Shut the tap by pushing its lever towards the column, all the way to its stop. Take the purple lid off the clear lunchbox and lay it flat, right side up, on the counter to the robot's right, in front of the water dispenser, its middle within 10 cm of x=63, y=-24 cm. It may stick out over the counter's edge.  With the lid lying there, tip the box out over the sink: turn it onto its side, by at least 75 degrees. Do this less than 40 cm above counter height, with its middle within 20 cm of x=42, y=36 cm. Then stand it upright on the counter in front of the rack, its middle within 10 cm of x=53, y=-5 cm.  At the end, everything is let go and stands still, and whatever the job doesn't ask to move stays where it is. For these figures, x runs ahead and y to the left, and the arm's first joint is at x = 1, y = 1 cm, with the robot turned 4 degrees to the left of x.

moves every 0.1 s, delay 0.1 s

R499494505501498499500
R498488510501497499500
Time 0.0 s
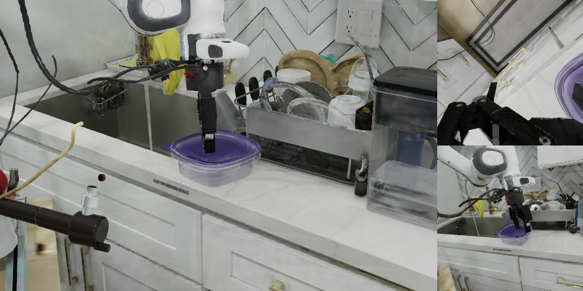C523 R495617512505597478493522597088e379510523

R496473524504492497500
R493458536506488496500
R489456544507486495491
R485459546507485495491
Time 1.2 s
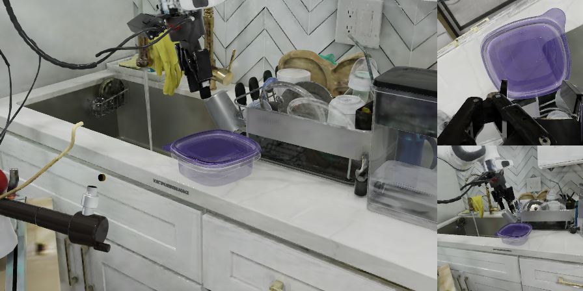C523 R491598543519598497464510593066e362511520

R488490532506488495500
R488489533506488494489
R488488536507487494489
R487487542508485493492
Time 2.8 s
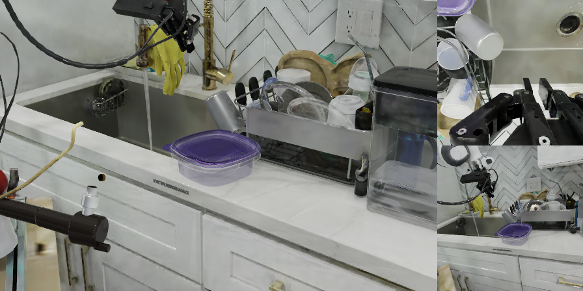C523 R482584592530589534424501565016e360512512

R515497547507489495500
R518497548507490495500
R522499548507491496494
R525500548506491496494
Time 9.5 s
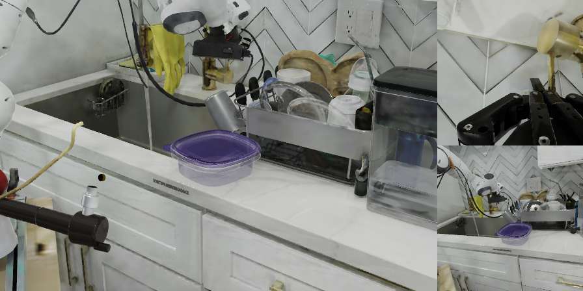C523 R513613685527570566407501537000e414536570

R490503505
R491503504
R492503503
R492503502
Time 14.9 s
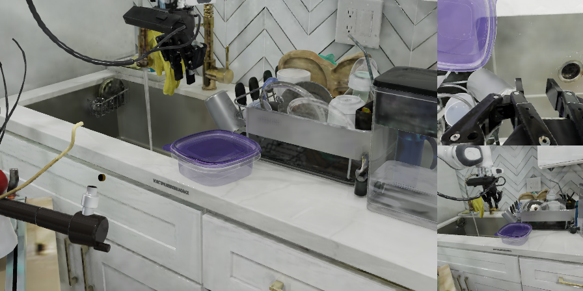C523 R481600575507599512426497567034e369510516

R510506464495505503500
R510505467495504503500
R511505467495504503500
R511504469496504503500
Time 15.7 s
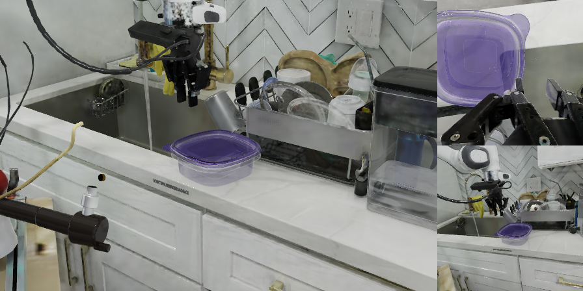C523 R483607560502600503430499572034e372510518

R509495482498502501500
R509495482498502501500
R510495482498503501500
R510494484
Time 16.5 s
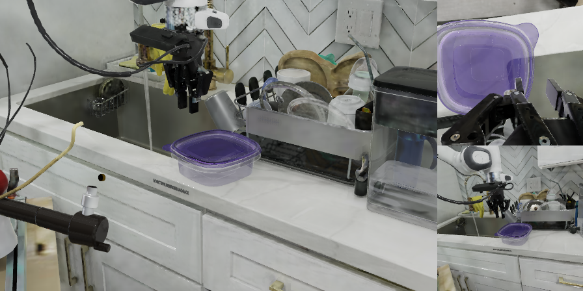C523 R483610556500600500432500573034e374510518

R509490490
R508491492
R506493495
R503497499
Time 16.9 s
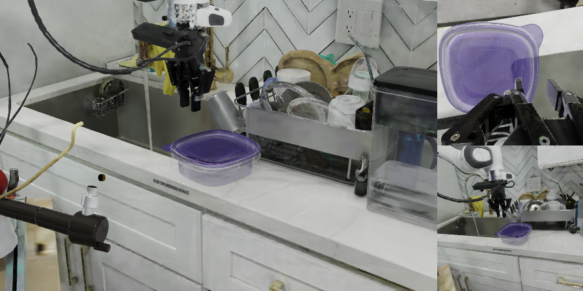C523 R484608554500600500433501574034e373510518

hold
R500501502
hold
hold
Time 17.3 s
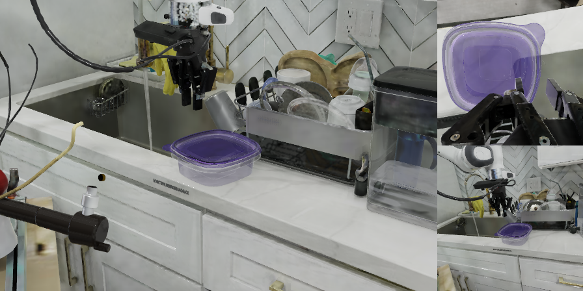C523 R485607554500600499433501575034e374510519

hold
hold
hold
hold
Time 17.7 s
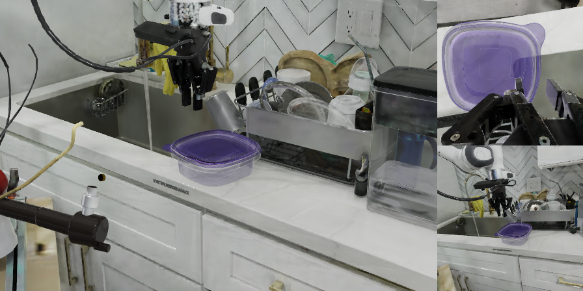C523 R485607554500600499433501574034e375510519

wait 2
R499505503
R499511504
R499524510500502500500
R500538514501503500500
R501536514501504499500
R501540515501505499500
R501541516502505499500
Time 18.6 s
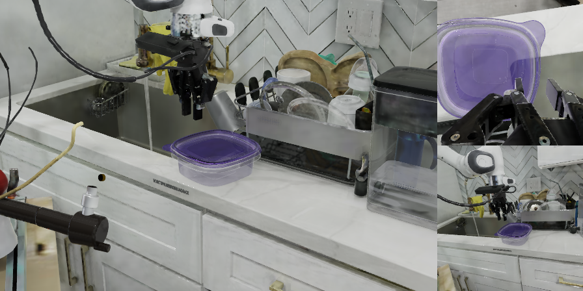C523 R485615556499600498432501574034e378510521

R500537513502505498500
R500533510502505498500
R499525507502504498500
R499518506502504498500
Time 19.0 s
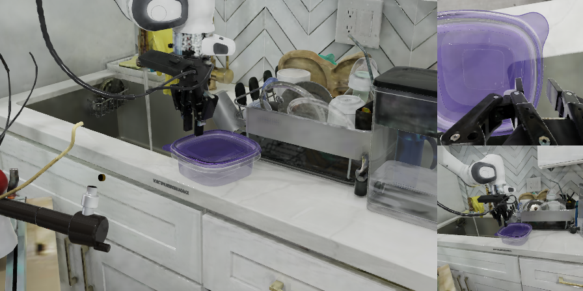C523 R486624558498600498433501575034e382510524

R499511506502504498500
R499507506502504498500
R499505506502503498500
R499504506502503498500
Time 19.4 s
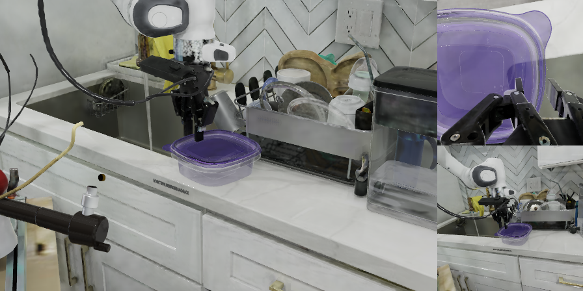C523 R486627558498600497434500575034e384510525

R499504506502503498500
R499504506502503498500
R498504505502503498466
R498503504501502499466
R498502502501501499469
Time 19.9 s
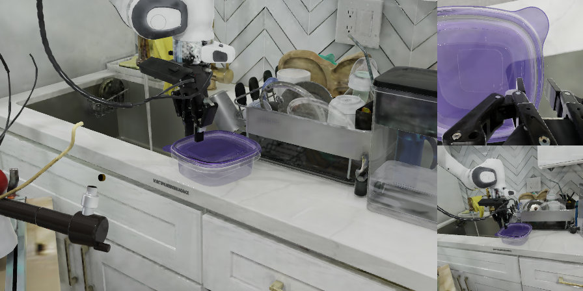C523 R486628559499600499435500576026e384510525

R498500500500500499479
R498499499500500500486
R498499499500500500487
R498499499500500500487
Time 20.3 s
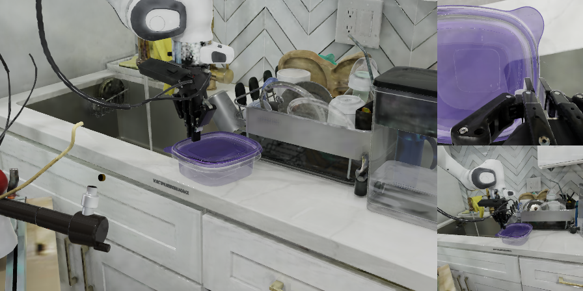C523 R486628560500600499436501577013e384510525

R499499499
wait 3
R500494499
R500489499
R500477499
R500466499
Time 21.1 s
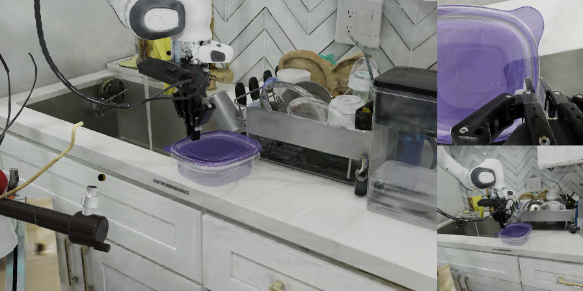C523 R486627560501600500436501577013e383510524

R499464499
R500466499
R501477499
R501487499
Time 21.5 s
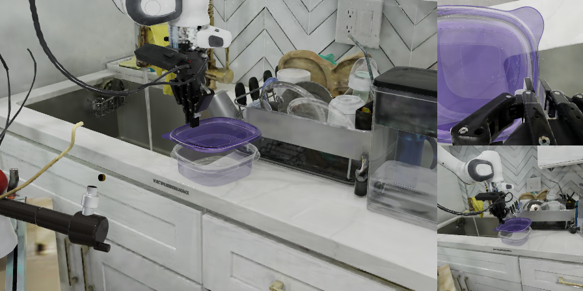C523 R485619560502600501436500577013e379510522

R501493499
R502496499498500502490
R502496499498500502490
R502496499498500502490
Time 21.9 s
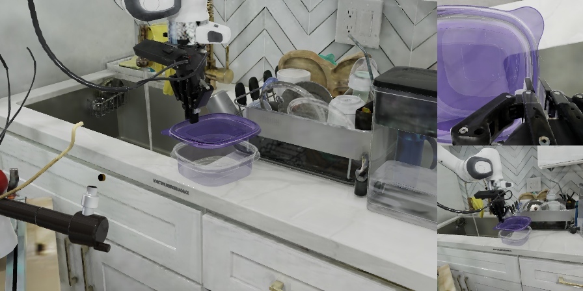C523 R485617560502600501436500577013e377510521

R503496499
R503497499
R503500500
R503502500
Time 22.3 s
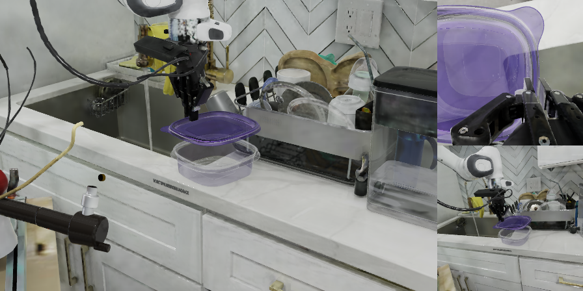C523 R485616560500600501436500577013e378510521

R502503500
R501502499
hold
hold
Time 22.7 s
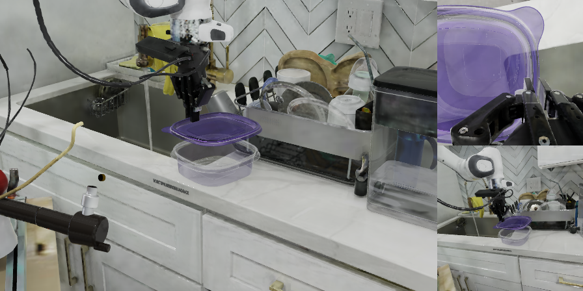C523 R485617560500600499436500577013e379510522

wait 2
R505499494500499500490
R509499488
R519499477500497500490
R526501469501495501490
R529502466501493501490
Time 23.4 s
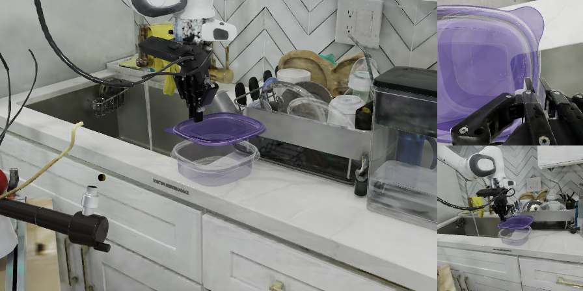C523 R488616557501600499436501577013e380510522

R532503464501493502490
R533503464501492502490
R534502465501492502490
R526502476502493502490
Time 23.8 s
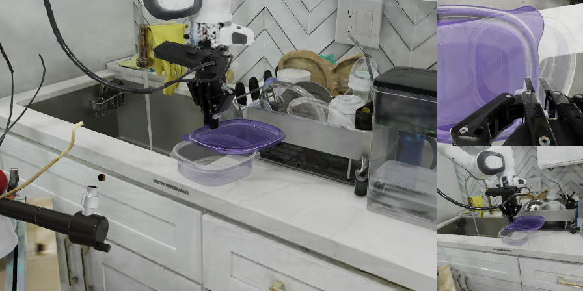C523 R497616545500600499433501574013e385510523

R526502476502494502490
R528502476503493501490
R531502471503493501490
R525502478503494501490
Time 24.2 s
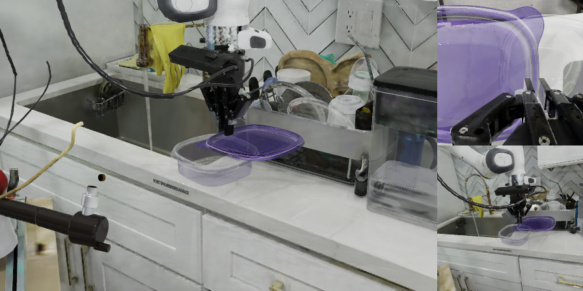C523 R504616536500600498429502570013e391511524

R526503477503494502490
R528503476503493502490
R533502471504493501490
R527502478503494501490
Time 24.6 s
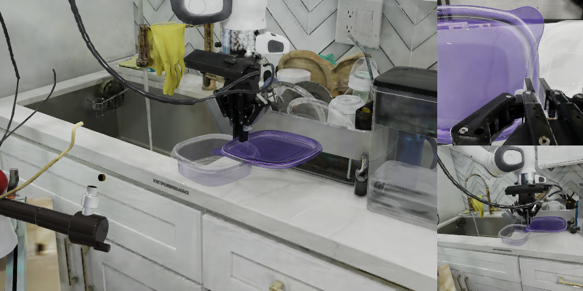C523 R512616528499600498426501567013e398513525

R527507476503494501490
R529511476503494501490
R526511480503494501490
R521523484503495501490
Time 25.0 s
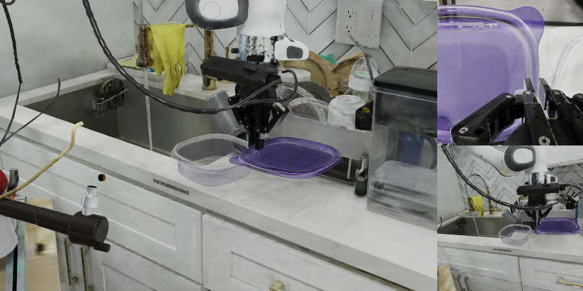C523 R518617521499600498424500565013e404515526

R515533490503496501490
R511530496503497500490
R510532499503497499490
R510529500503497497490
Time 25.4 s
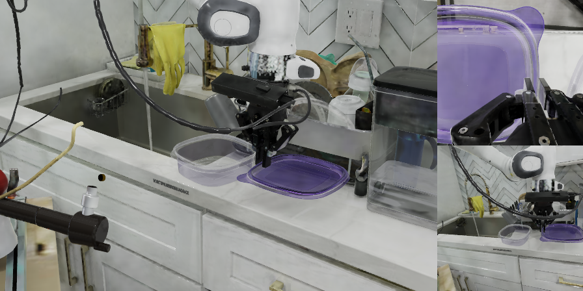C523 R521625516496600499422497563013e411518527

R509527501503498497490
R507525501503498497490
R505520501503498497490
R504517501503498497490
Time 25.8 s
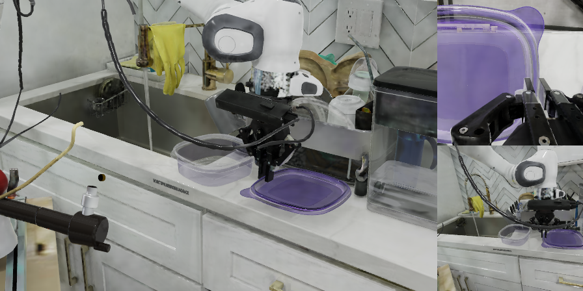C523 R523632516495600499422497563013e415520528

R503515501503498497490
R502513502503498496490
R502513502503498496490
R501513502503498496490
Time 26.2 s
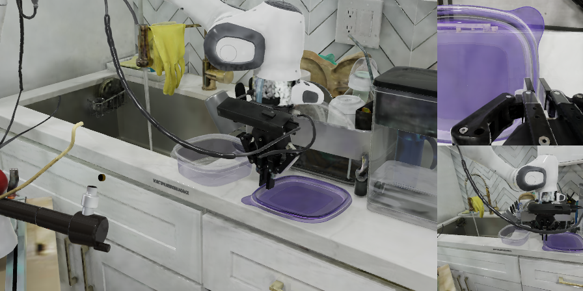C523 R523636515495600498422497563013e417521528

R501512502503498497490
R501512502503498497490
R502509502503498497490
R502507502503498497490
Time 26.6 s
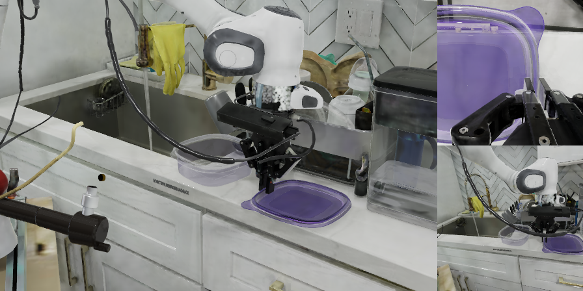C523 R523638516495600498422497563013e418522529

R502505502503498496490
R502504502503498496490
R501504502503498496490
R500504502503498497490
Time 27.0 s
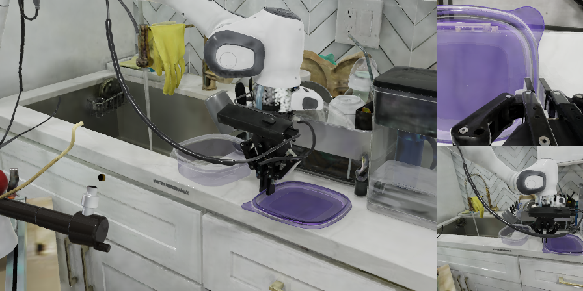C523 R524639516496600498422498562013e419522529

R499503501503499498490
hold
hold
R498499501
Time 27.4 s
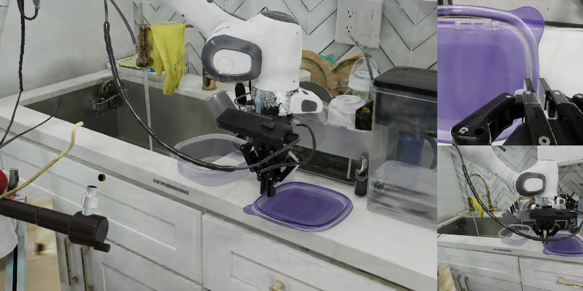C523 R524640516497600501421498562013e419522528

R498499501
R498499501
R498499501
hold
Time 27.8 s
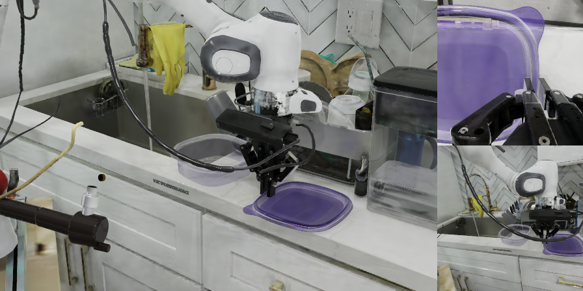C523 R524640516498600501421498561013e418522528

hold
hold
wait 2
R500499500500500500516
R500499500500500500516
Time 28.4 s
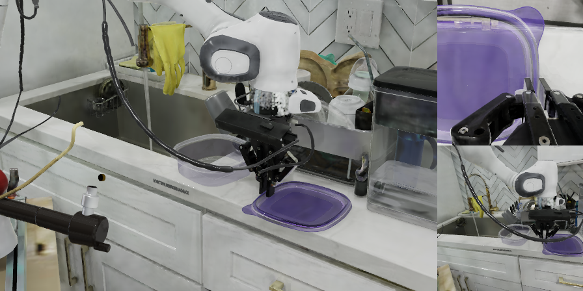C523 R523640516498600501421498561013e418522528

R500499500500500500516
R500499500500500500508
hold
hold
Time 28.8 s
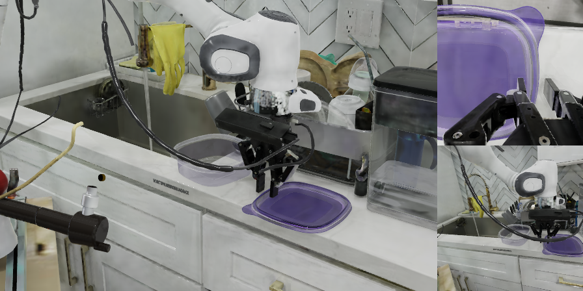C523 R523640516498600501421498561029e418521528

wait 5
R500494500
R500487500
R500467500
R499450500
R497438502
R495433502498501500500
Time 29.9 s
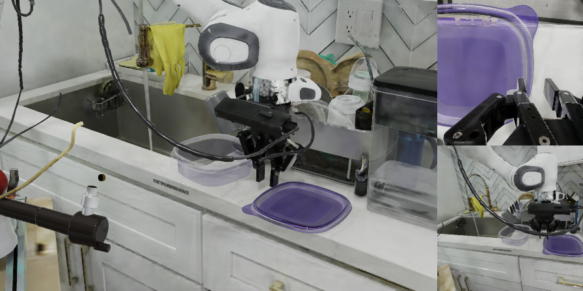C523 R523634517499600503421497561029e415520528

R485449511497504500500
R477466521496505500500
R476483524495505501500
R471496529495506501505
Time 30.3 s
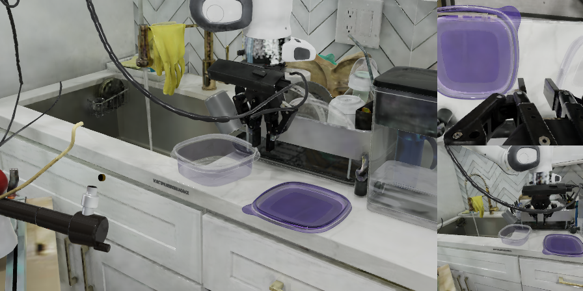C523 R520616521501600503421499562029e405515526

R468502530495507500505
R466503531495507499500
R466502532495507498500
R466501532495507497500
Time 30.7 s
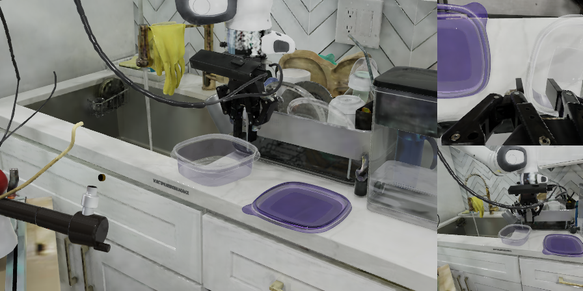C523 R511616531499600501424499565034e398513525

R467500532496507496500
R468500532496507495500
R468500531496508495500
R469500530496508495500
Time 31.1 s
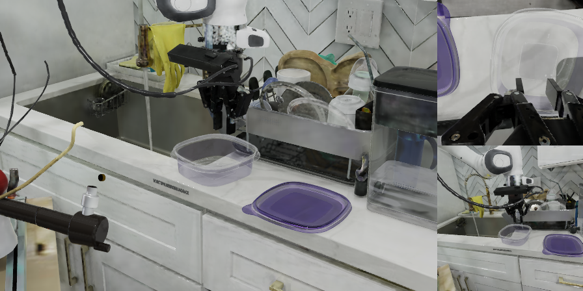C523 R501616543500600498428502569034e389511524

R479500520497506496500
R482500517497505496506
R486500514497505496506
R488500514497505496505
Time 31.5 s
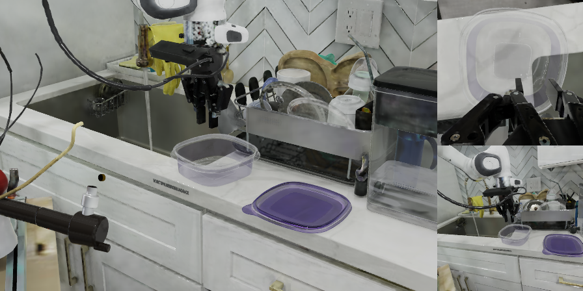C523 R493616551502600496431504572037e382510523

R489500514497505496500
R492499512497504497500
R494499509498504497500
R498499505498503497500
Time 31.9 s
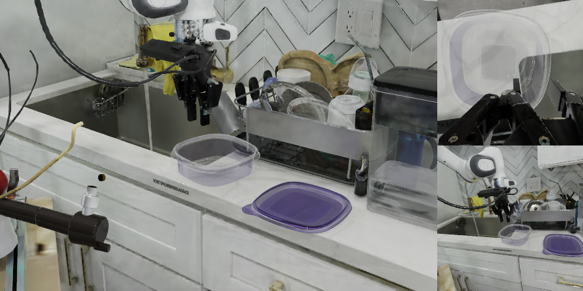C523 R489617555503600495433505574040e379510523

R499499504498503497500
R500499504498503497500
R499499505498503497500
R499499506498503497500
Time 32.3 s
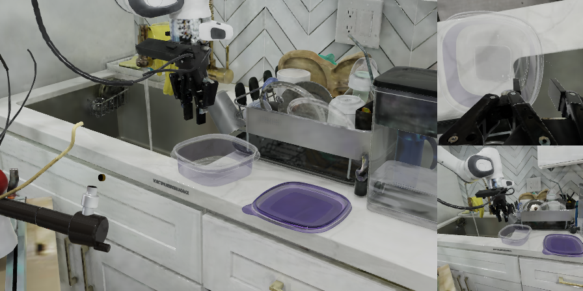C523 R487617557503600495434506575040e378510523

R499499506498503497500
R501499504498503497500
R503499501498502497500
R505498500498502497500
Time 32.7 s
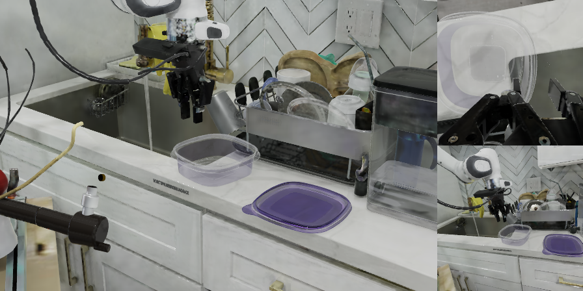C523 R485617559503600494434506575040e377510523

R505498499498502497500
R505499499498502497500
R505499500498502498500
R504499500
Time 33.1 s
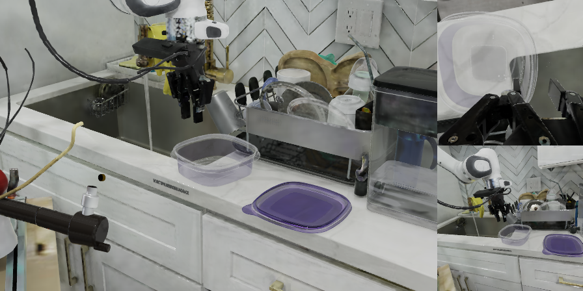C523 R485617559504600494435507575040e377510523

R503499500
R503500500
R502500499
R502500499
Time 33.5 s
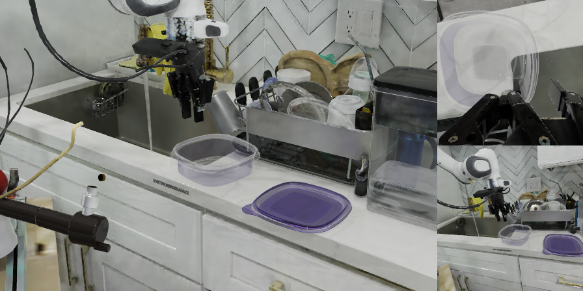C523 R486616559505600492436509576040e377510523

hold
hold
hold
hold
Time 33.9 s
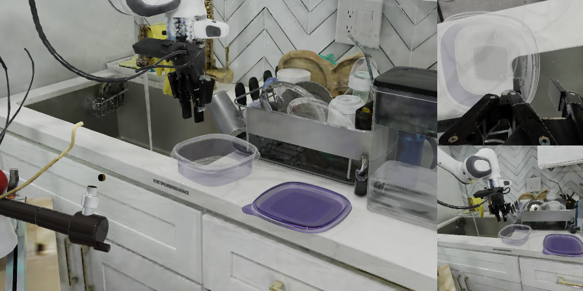C523 R486616559505600492436509576040e377510523

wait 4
R501507500
R500514500
R499528500500498500500
R497540500
R495544499
R495544499
